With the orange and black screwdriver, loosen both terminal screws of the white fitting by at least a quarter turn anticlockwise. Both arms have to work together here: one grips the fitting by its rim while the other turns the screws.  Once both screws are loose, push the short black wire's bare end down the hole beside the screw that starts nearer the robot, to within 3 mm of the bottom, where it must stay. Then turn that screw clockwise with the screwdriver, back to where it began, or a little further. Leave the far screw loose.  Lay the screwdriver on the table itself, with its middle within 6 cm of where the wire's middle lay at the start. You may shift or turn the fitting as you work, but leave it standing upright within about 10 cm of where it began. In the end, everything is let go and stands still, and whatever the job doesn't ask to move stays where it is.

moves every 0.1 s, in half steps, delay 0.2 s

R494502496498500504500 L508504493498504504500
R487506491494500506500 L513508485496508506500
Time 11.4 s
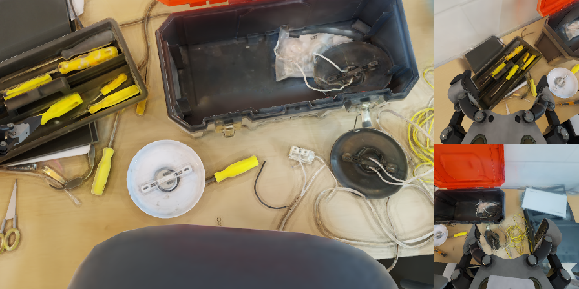C581 R591676306484559579598500520121e601687195 L419701301529559576593501464121e416688178

R473512482491498513486e525480482 L528518470495518512487
R462514477487496519486e532474476 L539526459491526519487
R462522471483496517480 L547530453489530521481
R460522471483498519487 L547530451489530521488
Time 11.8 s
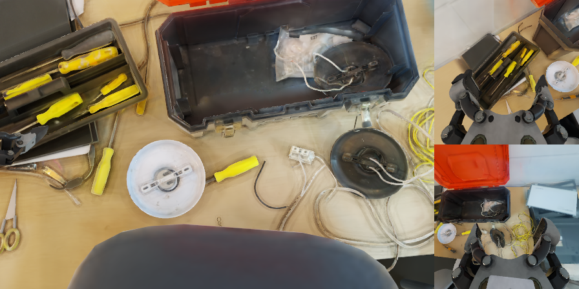C581 R586677303477562575597511520109e603685194 L424704296532564570588507454110e415687176

R456520471484496523482e519482481 L545532453489530521483
R454520469484496523488e524476476 L545532455489530521489
R462524469481498519482 L541532463490532523483e444472498
R456524469483496521487 L540530469490532523488e433470511
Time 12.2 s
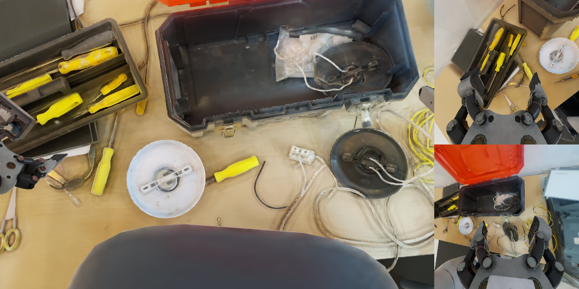C581 R578680298466565568594527520090e605683191 L432710287535572560577514438093e411683173

R456522471483496521481e513486481 L540532471490532523483
R454522469484496523488e520478476 L542532473491532521489
R460522469483496519482 L548528474491532521483e445484544
R458524469481498521488 L550528474489530521488e438482557
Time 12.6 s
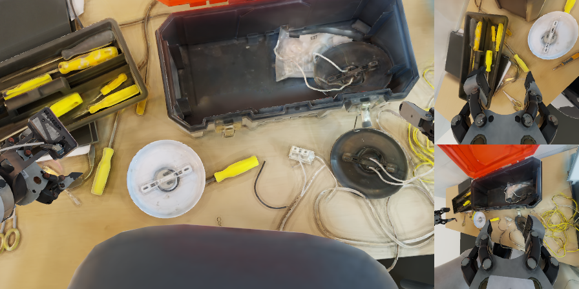C581 R568684291453566559587546518066e607681188 L441718280534583545556520420070e399679177

R456520469484498523482e507490483 L554530468490532523483
R454520469484496523488e513482479 L558530466491532521489
R476518480489498511492 L539516479495520512493e471492548
R476516480491498511492 L538514475495518510488e470490550
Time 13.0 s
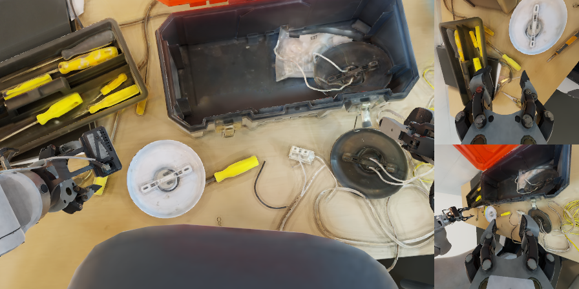C581 R559688286441564550578562513045e608680184 L451724274529590532535521409050e391678187

R466516472489498515493e507488481 L543522463493524517489
R468514474489498515500e513482483 L542518467495520512493
R472518472489498511500 L539516463495520510489e495504540
R466518468489498513500 L541522453493522515490e495504546
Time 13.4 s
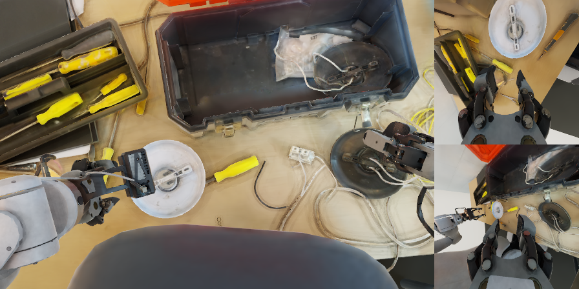C581 R554690282435561546572568510037e609678181 L457727269524594525523520405040e389678195

R464514469491498513500 L535520453495522514493
R462514467489498515500e494498478 L529524450495520512495
R457516465489498517500e494496476 L526530442493520515500e500504532
R466518466489498513500 L524528446493518513500e488492553
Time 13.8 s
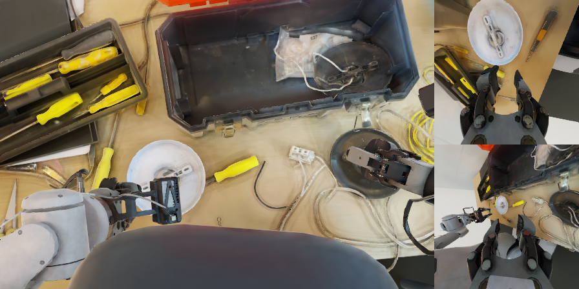C581 R547693276429557540565576506037e608678177 L465732259518597518506517402028e389679203

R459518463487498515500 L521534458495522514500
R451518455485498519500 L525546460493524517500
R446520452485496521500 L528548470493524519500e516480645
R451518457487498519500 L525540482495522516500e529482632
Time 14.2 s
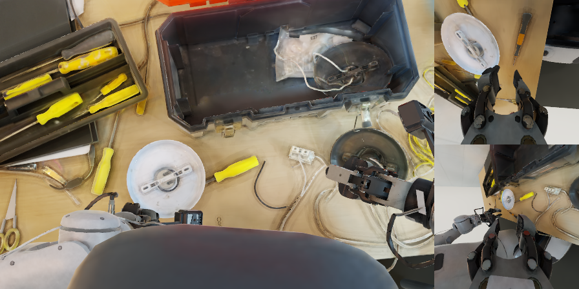C581 R539696268422553534556583500037e605679173 L471739248511599510491511401026e390678216

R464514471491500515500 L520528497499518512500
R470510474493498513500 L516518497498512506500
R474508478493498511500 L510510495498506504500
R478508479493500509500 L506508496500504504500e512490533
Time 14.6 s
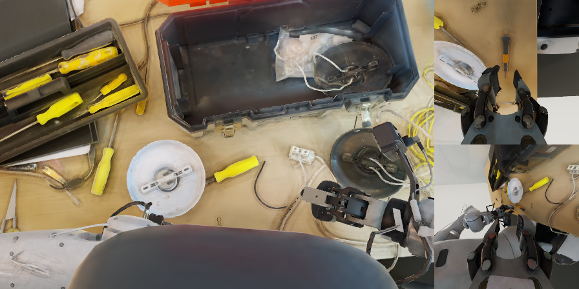C581 R531699261416546529547588495037e601680168 L475746245504600507479507402026e394676235

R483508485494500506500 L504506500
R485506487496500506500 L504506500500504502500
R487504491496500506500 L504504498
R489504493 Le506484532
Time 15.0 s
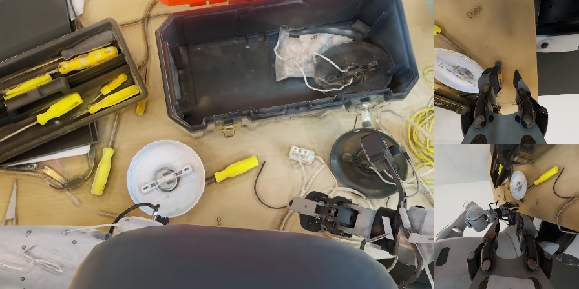C581 R528700258414543527543590492037e599681166 L476747245502600507477507403026e396675240

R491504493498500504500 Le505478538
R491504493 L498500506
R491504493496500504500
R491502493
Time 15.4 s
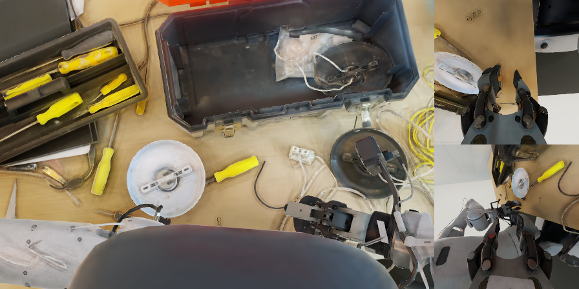C581 R526701257413541527540591491037e598681164 L476747244502600506476507403026e397673243

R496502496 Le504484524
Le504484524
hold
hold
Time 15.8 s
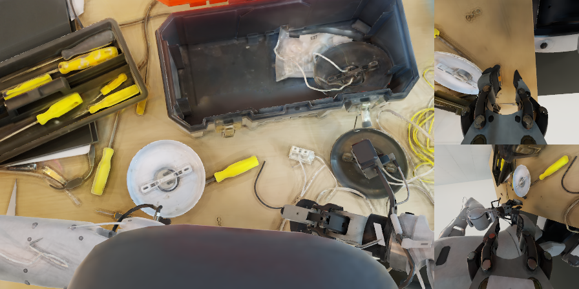C581 R525701256412541526539591489037e598681164 L476747245502600507476507403026e397672245

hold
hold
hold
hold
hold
